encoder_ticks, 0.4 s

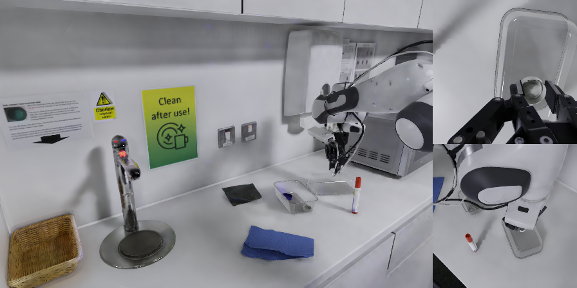R joints 2 39 -40 -82 25 111 76, 624 -334 89, -2 -2 -100, 89 -46 -1, 31. Camera 132 642 533, 75 -58 -31, -61 -79 -2
2069,2492,1589,1118,2338,3313,2914,31

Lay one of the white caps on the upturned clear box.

2055,2511,1604,1122,2361,3328,2895,1
